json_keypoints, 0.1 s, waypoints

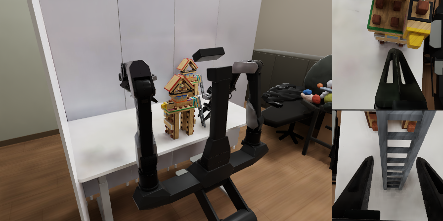R 216 -133 72, 3 81 -59, 100 -4 0, 50. L 225 176 233, 7 -77 -63, -99 -10 0, 0. Camera -638 602 613, 79 -45 -41, -49 -87 0
{"right": {"points": [212.3, -229.7, 142.2, 181.2, -131.3, 71.8, 251.1, -134.1, 71.7]}, "left": {"points": [215.8, 268.0, 308.7, 214.9, 174.6, 232.8, 234.8, 176.6, 232.7]}}

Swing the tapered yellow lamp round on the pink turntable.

{"right": {"points": [210.9, -247.8, 164.4, 179.1, -149.5, 93.7, 250.9, -152.7, 93.4]}, "left": {"points": [214.4, 239.1, 288.1, 215.1, 145.6, 212.1, 234.9, 148.0, 212.0]}}
